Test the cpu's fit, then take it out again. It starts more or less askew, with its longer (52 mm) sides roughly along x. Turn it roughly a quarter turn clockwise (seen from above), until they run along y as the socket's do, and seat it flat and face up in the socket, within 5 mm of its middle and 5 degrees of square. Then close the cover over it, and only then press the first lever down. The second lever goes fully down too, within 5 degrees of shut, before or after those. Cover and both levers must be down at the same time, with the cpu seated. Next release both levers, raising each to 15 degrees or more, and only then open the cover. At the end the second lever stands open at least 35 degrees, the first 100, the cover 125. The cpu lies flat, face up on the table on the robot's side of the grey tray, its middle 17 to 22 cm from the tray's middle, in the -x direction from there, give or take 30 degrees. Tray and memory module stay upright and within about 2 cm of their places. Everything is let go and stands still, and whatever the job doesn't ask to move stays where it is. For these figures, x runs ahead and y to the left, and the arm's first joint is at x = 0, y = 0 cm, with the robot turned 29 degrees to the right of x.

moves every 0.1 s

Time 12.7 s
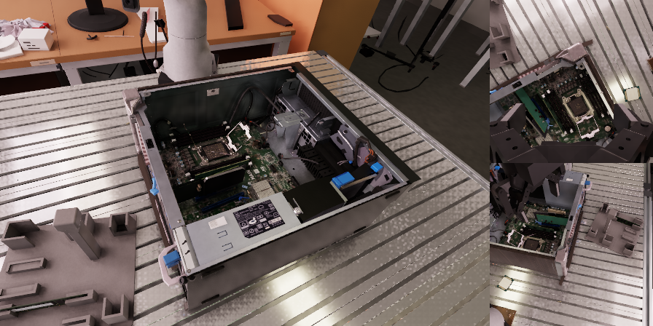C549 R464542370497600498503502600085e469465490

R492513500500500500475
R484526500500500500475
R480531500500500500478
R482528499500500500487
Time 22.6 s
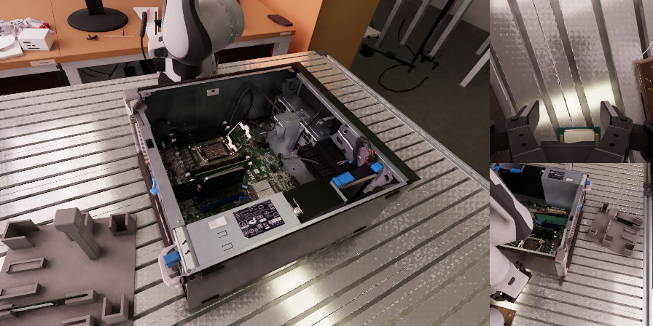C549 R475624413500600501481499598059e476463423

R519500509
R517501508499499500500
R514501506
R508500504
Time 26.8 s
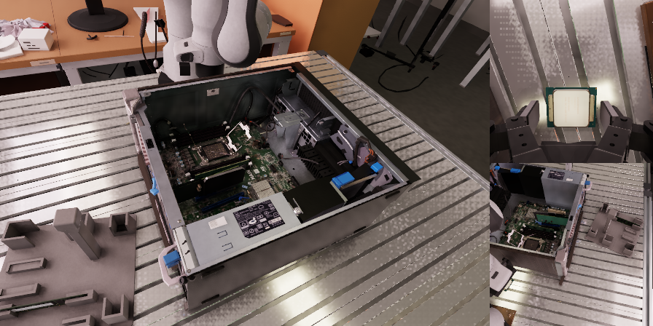C549 R487627418499600501479499598059e492465426

R501501502
hold
hold
hold
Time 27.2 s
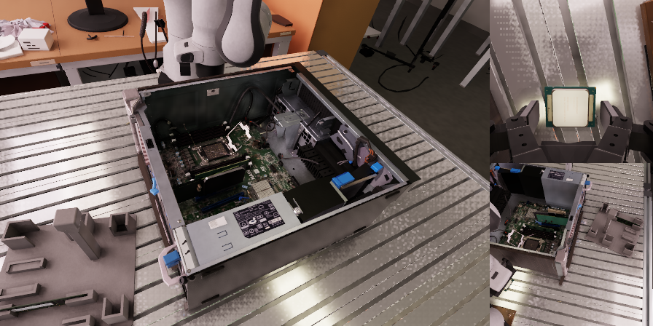C549 R487628418499600501479499598059e492465427

hold
hold
R500500500499500500460
R500500500499500500460
R501499501500500500464
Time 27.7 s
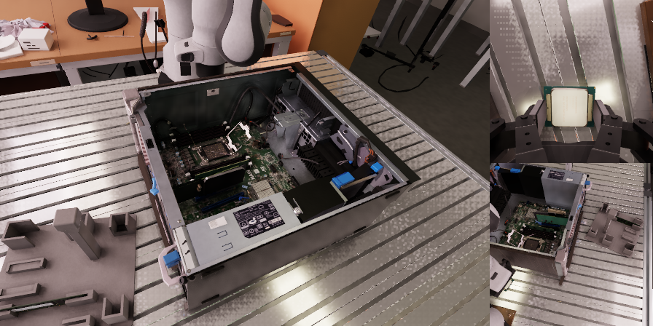C549 R487628418499600500479500598043e493465428

R500499500500500500473
R499500499500500500482
R500501500500500500484
R501501501500500500484
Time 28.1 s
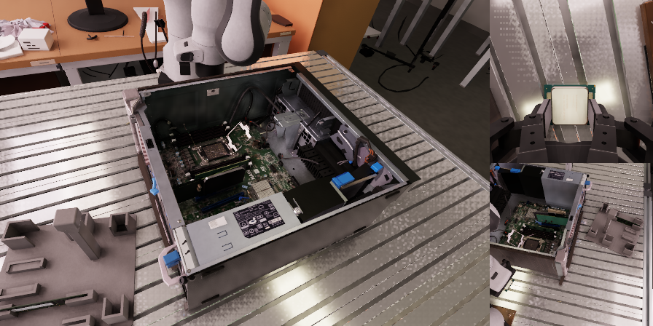C549 R487627418499600500479500598036e492465428

R501501501500500500484
hold
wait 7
R500499500
R499497500
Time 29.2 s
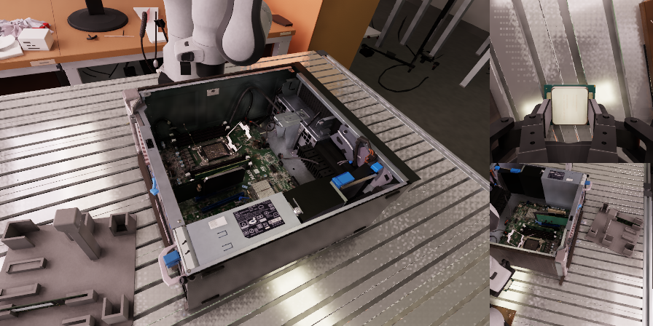C549 R487627418499600500479500598036e492465428

R499496499
R498494498
R499494498
R498495499
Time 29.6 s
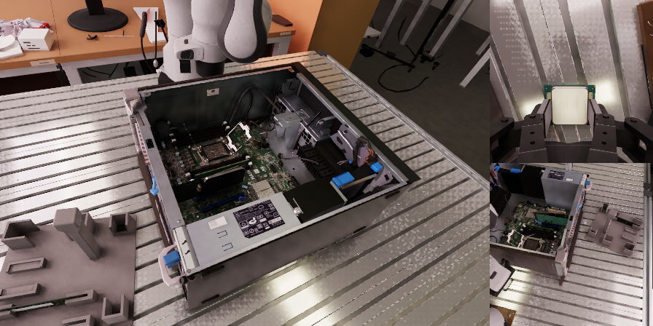C549 R487626418500600500479500598036e490464429

R498495499
R498495499
R496495497
R493496496
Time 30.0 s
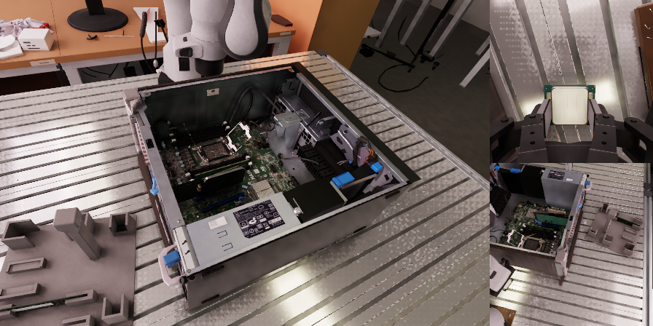C549 R486624418500600500479499598036e487463429

R491497496
R491497496
R492497496
R492497495
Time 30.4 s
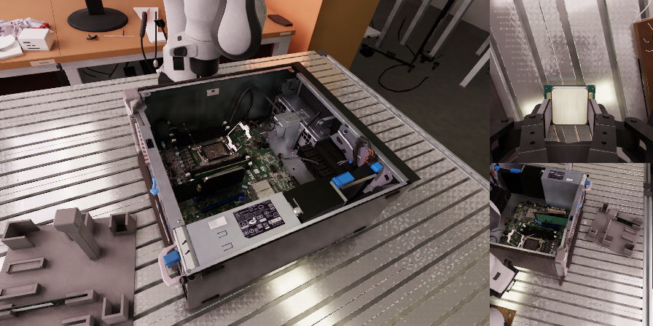C549 R483624416500600501479499598036e484462428

R492497495499501500490
R492497495
R492497496e490500495
R492497495e489500493
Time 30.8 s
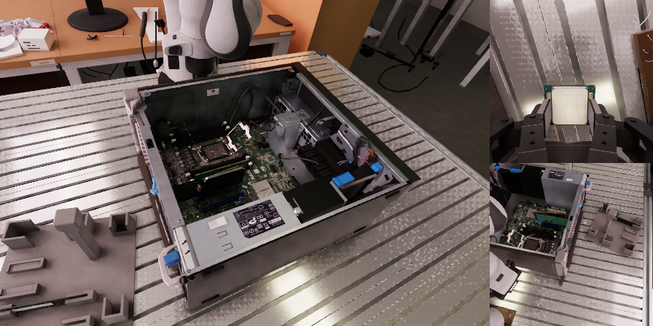C549 R481623416500600500479500598036e482462428

R491497494
R491498495
R489497496501500501490
R484497492
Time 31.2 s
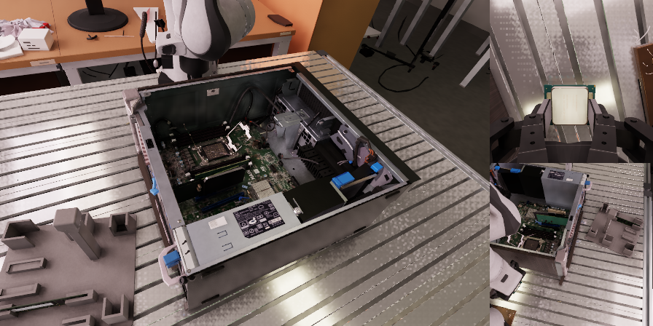C549 R478622414500600500480500598036e478462426

R480497489500502500490
R482498491
R483497493
R483497492
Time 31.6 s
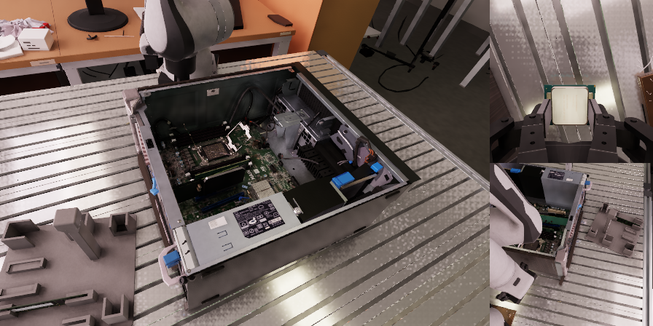C549 R469621410500600500482500598036e469462424

R477496489500501501490
R470495485500502501490
R465495483500502500490
R478497490
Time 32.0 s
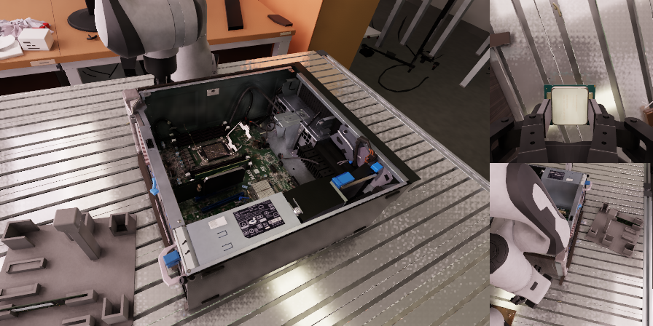C549 R457620404500600499484500599036e459463423

R479497492501501500490
R477495489
R466494483500502501490
R475498490
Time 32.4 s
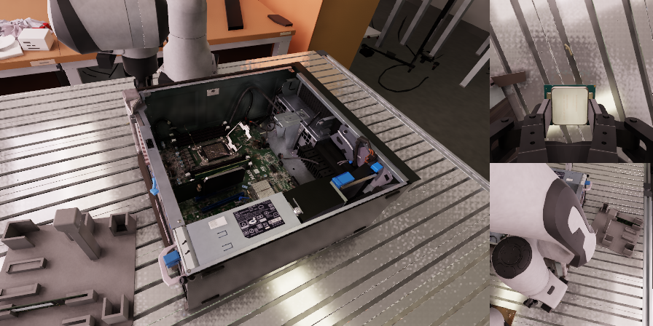C549 R447618399499600500487500599036e451464423

R478498492
R476495489501500501490
R467493484500502501490
R475497491e476506504
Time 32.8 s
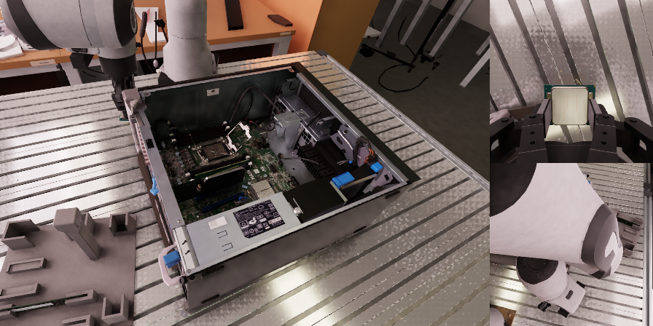C549 R437617394499600500488500599036e443466423

R482499495
R485497494
R484495491501501501490
R485497495
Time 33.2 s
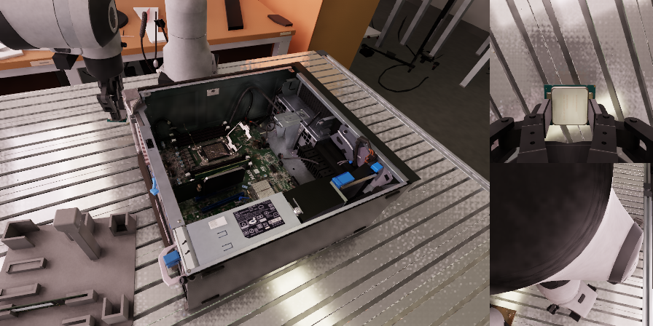C549 R431616391499600500489500599036e437468424

R488499497
R490499497
R491498498
R491498498500501500490
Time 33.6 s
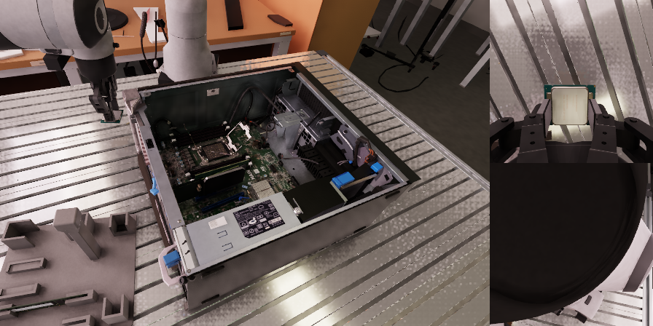C549 R428616390500600500489500599036e435469424

R490498498
R490498498
R494498499
R498498500
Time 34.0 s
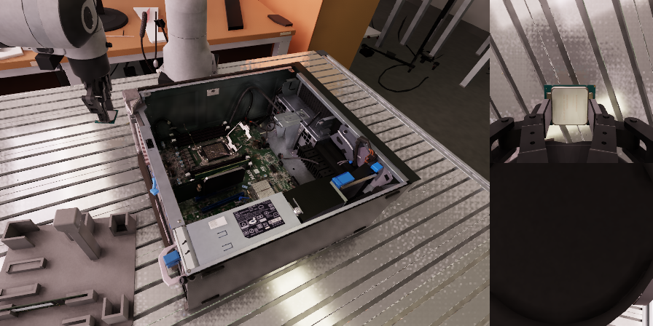C549 R426616389500600500490500600036e433470425

R499498501
R499498501
R498498501
R498498501
R498499500
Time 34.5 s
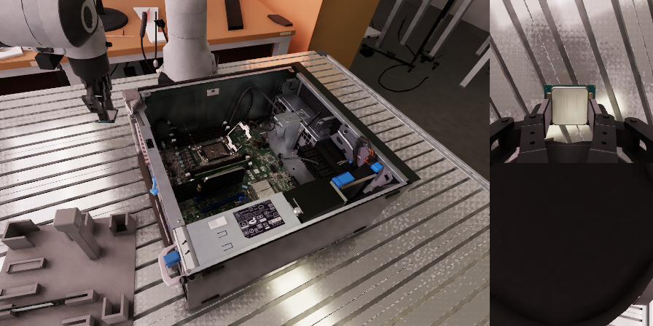C549 R426616389500600500490500600036e433470425

hold
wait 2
R499500500e502499500
R495501500500500502490e503499498
R490503500499500503490e504499497
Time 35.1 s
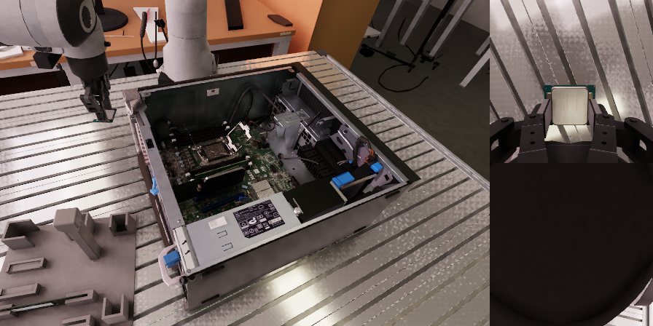C549 R424616389498600500490500599036e433470424

R486505499499500505490e505499495
R483506500499501506490e507499494
R479506497498501506490e509499493
R477505495497500506490e511498493
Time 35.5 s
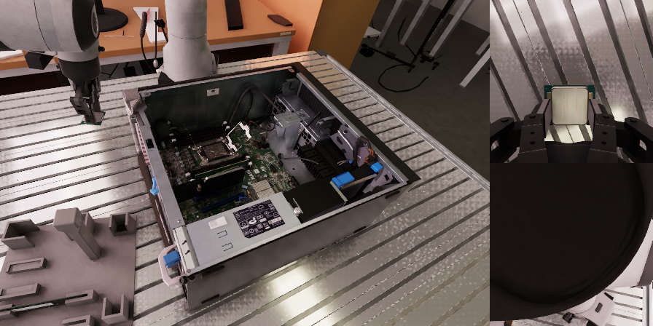C549 R416618388490600498491502600036e436470422

R473503494496500507490e511498494
R474503491496499507490e512498493
R478502488495499506490e514498493
R479499485494499505490e515497493
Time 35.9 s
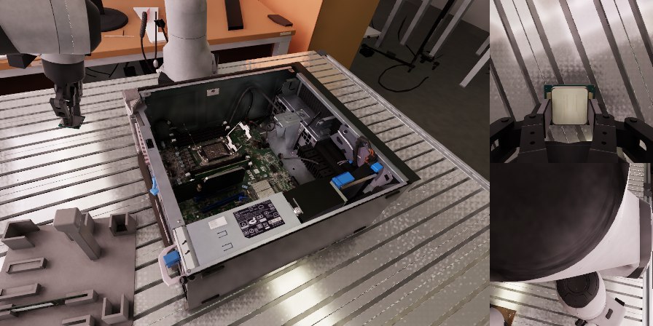C549 R405618383481598491489508599036e440469419

R479497483494498504490e516497495
R483496482495498503490e516497496
R486495479495498501490e515497497
R490495478495498500490e516495500
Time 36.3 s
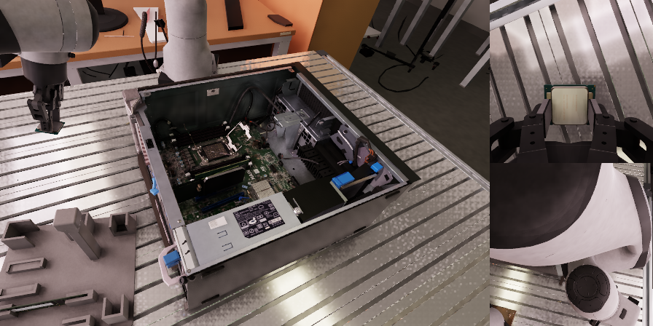C549 R399616375478596483486514598036e444468418

R497495481495498498490e523493500
R503494481497497497490e532492498
R511492479497497495490e533491500
R514492481499498494490e523492506
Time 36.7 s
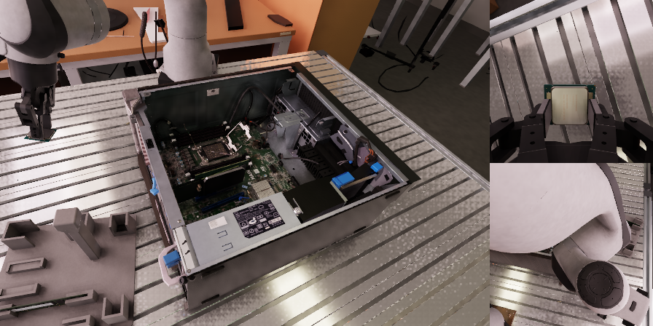C549 R400613365483596476483521596036e453466419

R512496491501499494490e513494507
R513498495503499494490e510495506
R518497495504499494490e511495507
R520498498505500494490e510495508
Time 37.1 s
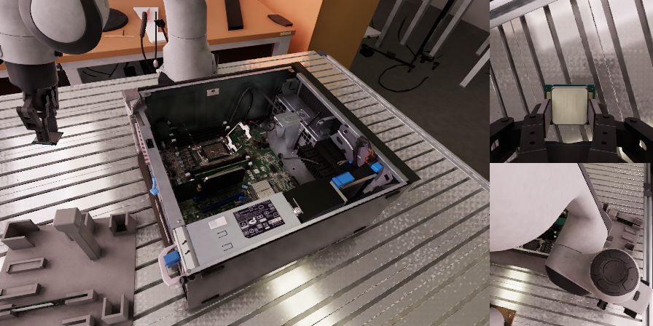C549 R406612362491598480483519597036e458464421

R519499503505500495490e508496509
R517500506506500495490e506496508
R517500508507501496490e505496509
R516501510507501497490e504496509
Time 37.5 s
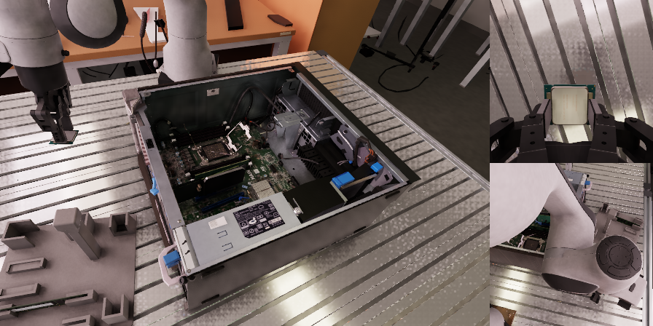C549 R413611364498599488485511598036e460462425

R514501511507501498490e503497508
R513501512507501498490e502497507
R511501510506501499490e502498507
R508501510505501500490e501498506
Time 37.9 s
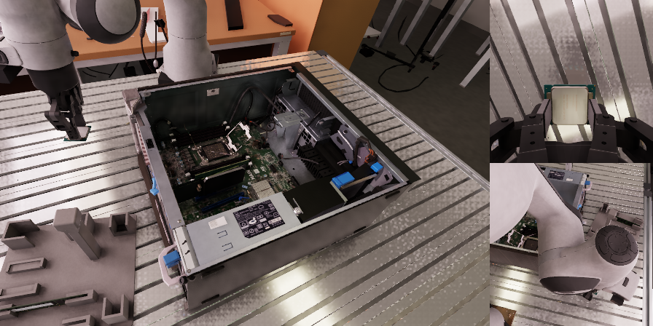C549 R418612368500600497486503599036e461461427

R506501509504501500490e500498505
R505500507503501500490e500499504
R503500504e500499502
R502501503e500500501
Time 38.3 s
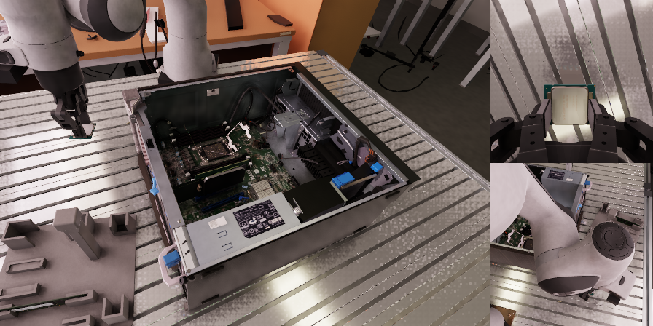C549 R420612370499600500487500599036e461461428

R501501502
hold
hold
hold
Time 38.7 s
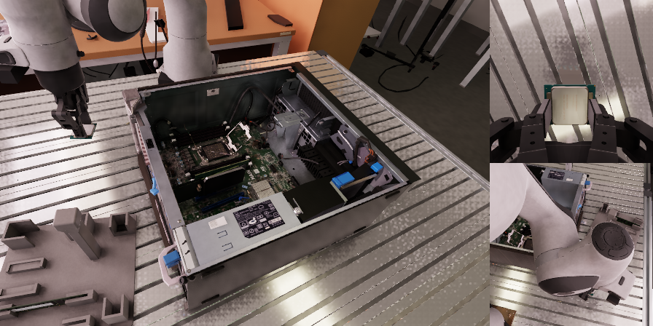C549 R420612370499600500487500599036e461461428

hold
hold
R505477500500508500490
R510455501500515500490
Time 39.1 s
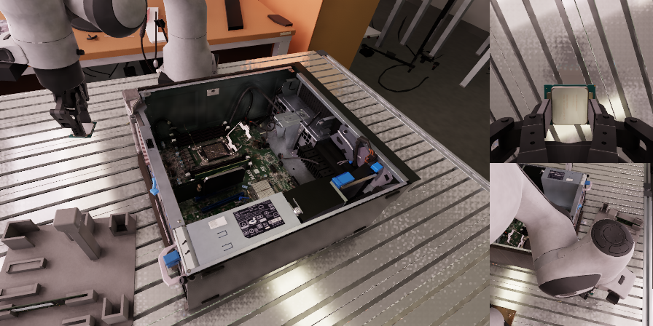C549 R421609369499600500492500600036e458460435

R515437503500520499490e458494606
R512432505501522500490e472502602
R514436504501522502490e490507579
R520448502502519502490
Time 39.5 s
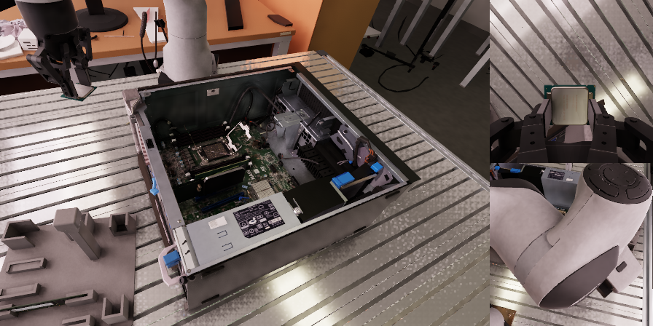C549 R428583370500600499523501597036e448461470

R531471501502518500490
R536478500501518500490
R538486501500515500490
R536495503501512500490
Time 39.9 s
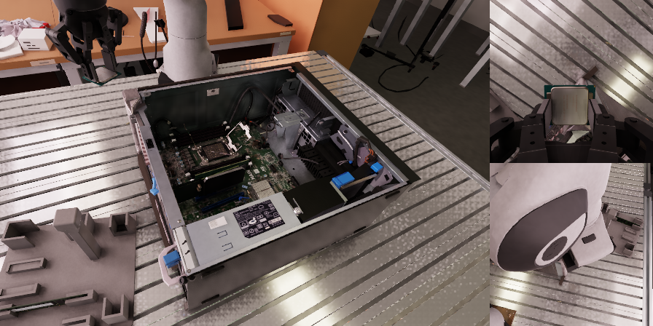C549 R442574370499600500546501589036e451462478

R534501501501511499490
R536501499501511499490
R537501499500511499490
R538502501500511499490
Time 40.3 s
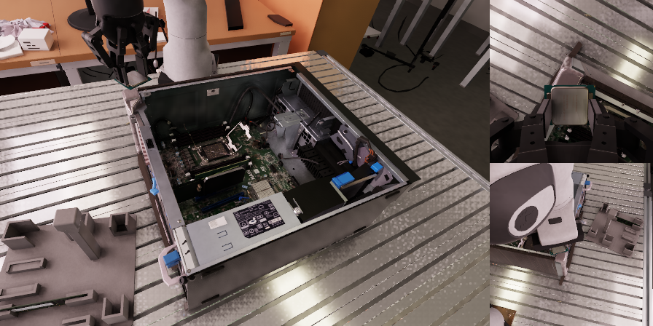C549 R457575370500600500561500580036e453462478

R523502501500507499490
R523501501501506500490
R529502500500510499490
R540503500500511500490
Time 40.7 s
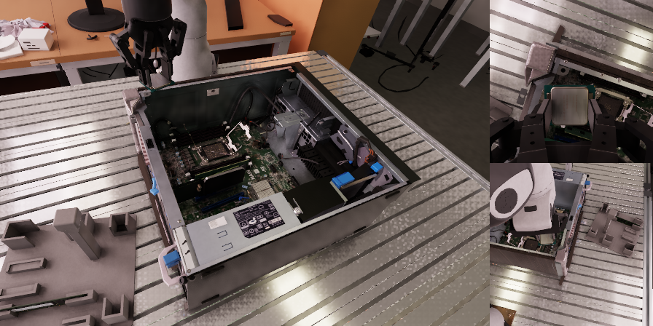C549 R468575370500600500571500571036e454461477

R525503500501506499490
R522503499501506499490
R529502499501510499490
R540504500500511500490
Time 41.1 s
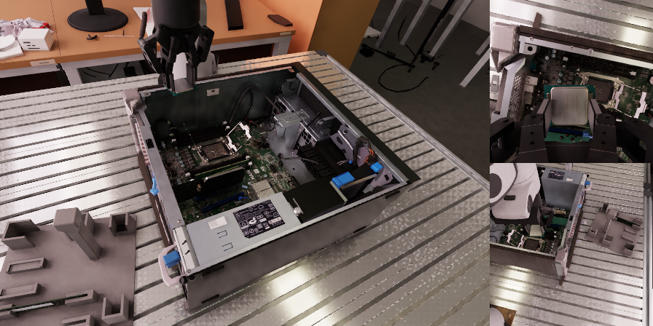C549 R480576370500600500579500561036e455460474

R526503500501507500490
R519509499501506500490
R523516500501508500490
R534522501500509500490
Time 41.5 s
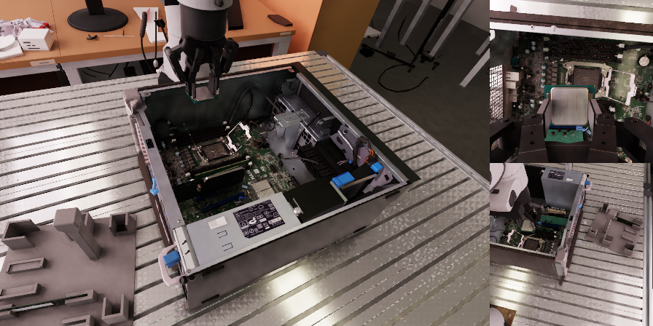C549 R490581370499600500586501551036e459458468

R522514501500505500490
R509517500501502500490
R506526500501503500490
R511538501501503501490
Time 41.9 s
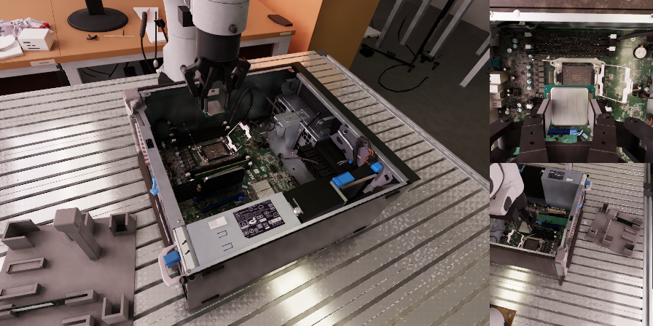C549 R494590370498600501588502547036e463457460

R509524501
R504520500
R499525500501501501490
R499537502
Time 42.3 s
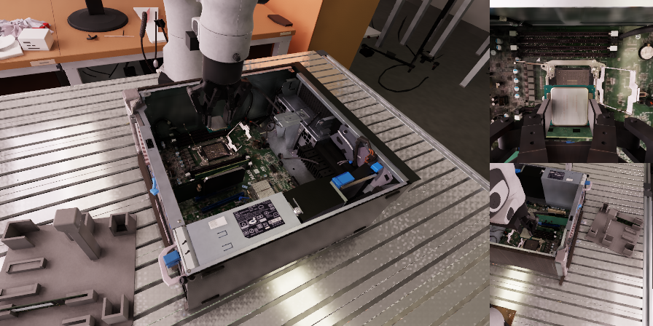C549 R496601371497600502589502546036e468457449

R500526499
R501516498500500501490
R500514500
R500519501
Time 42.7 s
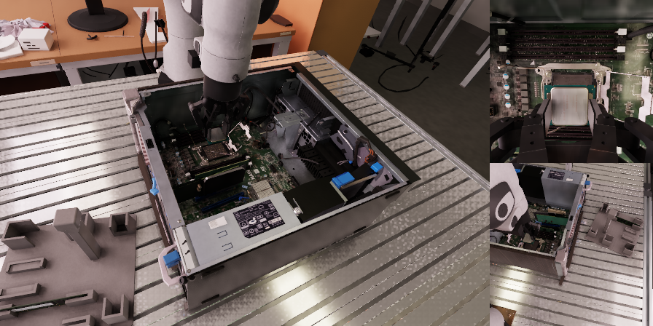C549 R496609371495600502589503546036e472458439

R500516500
R500510499500500501490
R500508499
R500509499
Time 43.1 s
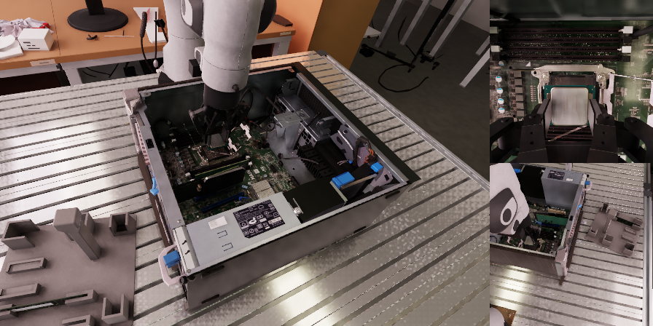C549 R496614371495600502589504546036e474459433

R500509500
R500508500
R500508500
R500505499
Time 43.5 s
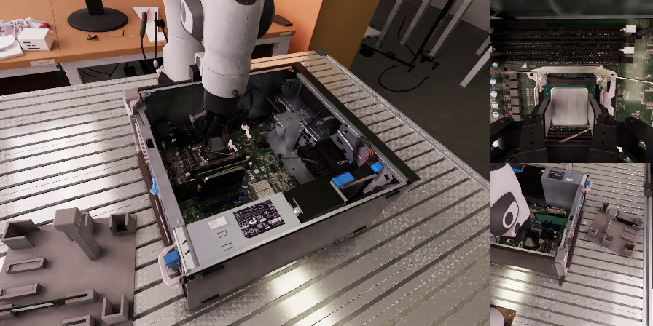C549 R496616372495600502589504546036e475460430

R499503499
hold
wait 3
R499504501501500501490
R499506501
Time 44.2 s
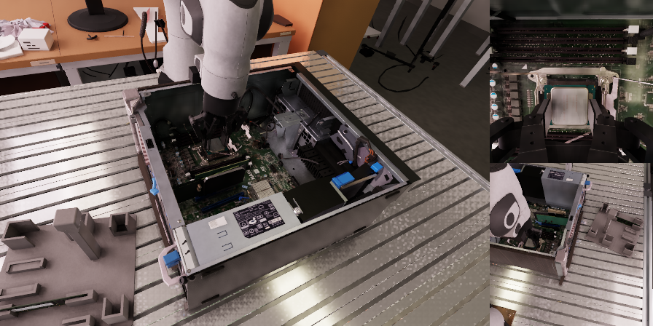C549 R495618372494600503589504546036e476461429

R500506500
R500505500
R500506501
R500506501
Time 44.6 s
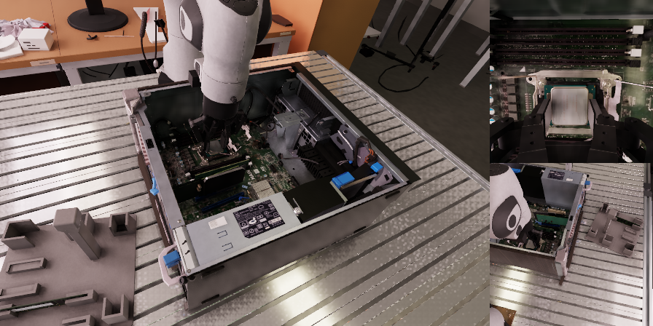C549 R495620372494600503589504546036e477462426

R500505501
R500503500
R501502500
R501503500
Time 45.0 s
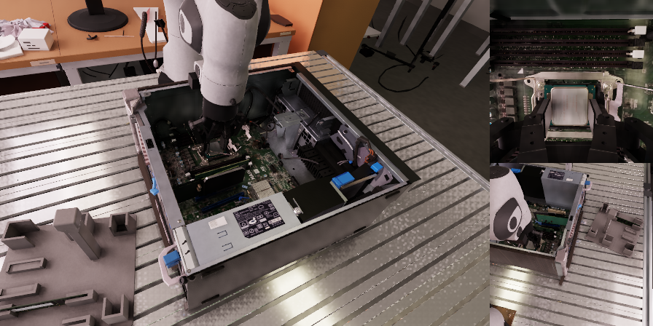C549 R495621372494600503589504546036e477462425

R501503500
R500500500
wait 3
R502500500
R504501499
R505501499
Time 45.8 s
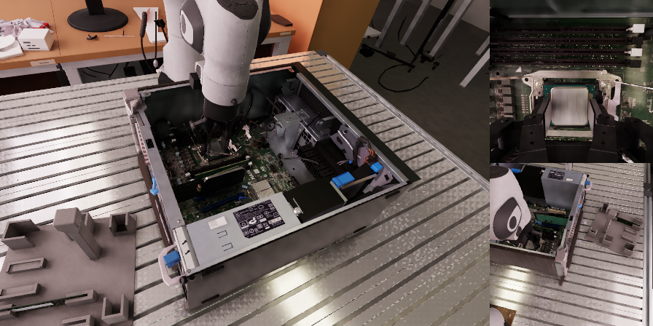C549 R496621372494600503589504546036e477463425

R504501498
R503501499
R503501500500500499490
R502501500499500497490
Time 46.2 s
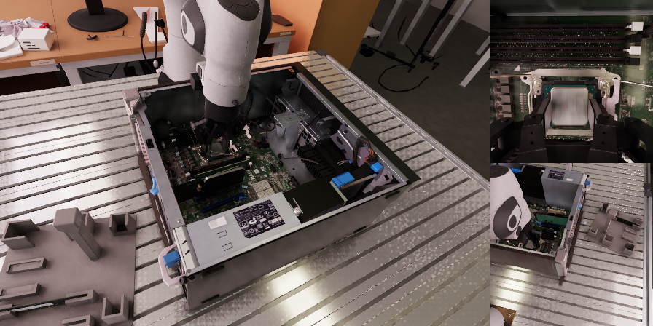C549 R496621372494600503589504545036e478463424

R502502500498499496490
R502502500498499496490
R502502500499500496490
R502502500
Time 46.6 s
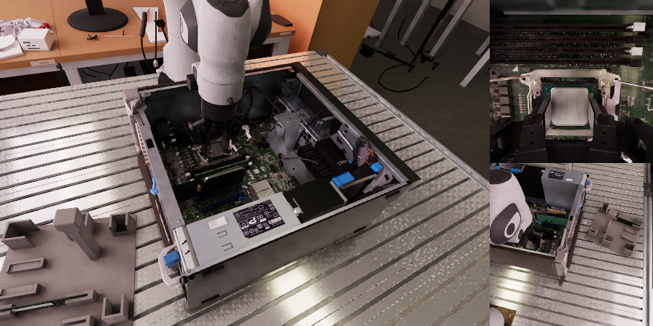C549 R496622372499600501589501546036e477463424

R501502500
R501502500
R501503500
R501503500
R501503500
R501503500
R501503500
R501503500
R501503500
R501503500
R501503500
R501502500500500499514
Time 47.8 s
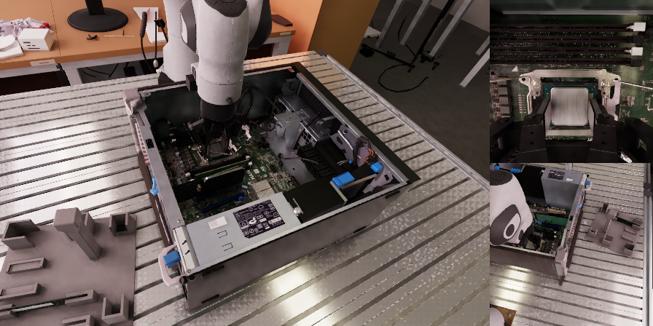C549 R496622372500600501589500546036e477463424

R501502500500500499511
R501503500500500500511
hold
hold
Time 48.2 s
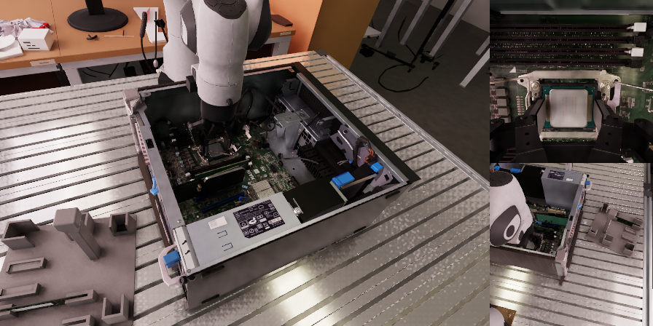C549 R496623372500600501589500546048e477463423

hold
hold
hold
hold
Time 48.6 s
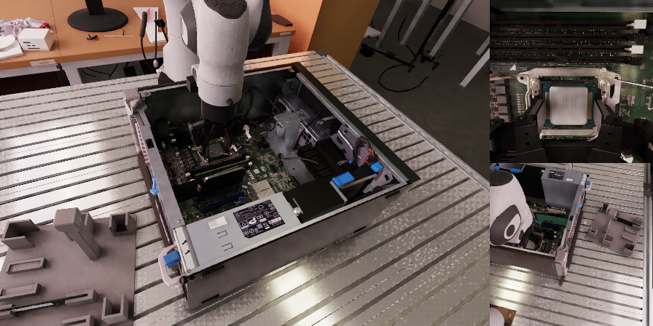C549 R496623372500600501589500546048e477463423

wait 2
R499496501
R500492501
R499482500
R499477501
